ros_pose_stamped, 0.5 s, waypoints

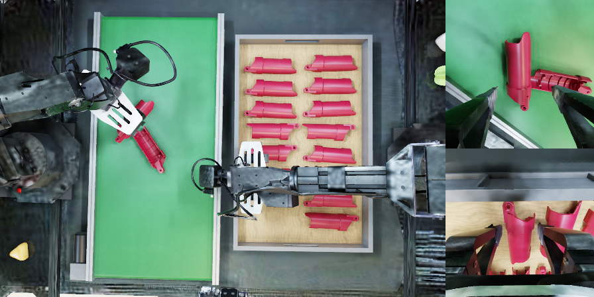R -28 -69 32, 0 -22 -98, 100 0 0, 47. L 106 227 122, -2 -12 -99, -62 -78 10, 57. Camera 10 -1 885, 3 3 -100, 2 -100 -3
right_pose: {position: {x: -0.0278, y: -0.0685, z: 0.0319}, orientation: {x: 0.704, y: 0.701, z: -0.077, w: 0.076}}
right_gripper: {position: 0.0469}
left_pose: {position: {x: 0.1063, y: 0.2271, z: 0.1220}, orientation: {x: 0.943, y: -0.328, z: 0.011, w: 0.059}}
left_gripper: {position: 0.0568}

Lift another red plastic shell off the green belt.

right_pose: {position: {x: -0.0283, y: -0.0602, z: 0.0693}, orientation: {x: 0.704, y: 0.705, z: -0.065, w: 0.064}}
right_gripper: {position: 0.0474}
left_pose: {position: {x: 0.1239, y: 0.2083, z: 0.0646}, orientation: {x: 0.943, y: -0.330, z: -0.008, w: 0.036}}
left_gripper: {position: 0.0559}
